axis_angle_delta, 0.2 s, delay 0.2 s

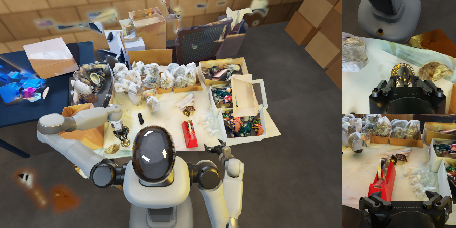R 302 -345 180, 78 21 -58, 27 -96 2, 102. L 352 268 100, -17 -5 -98, -33 94 1, 33. Camera -199 -39 1368, 52 -3 -86, -2 -100 2

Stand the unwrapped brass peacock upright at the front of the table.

left position: 0.0 -0.2 0.4; rotation: -0.89 -0.41 -0.20 0.3; gripper: 0.9
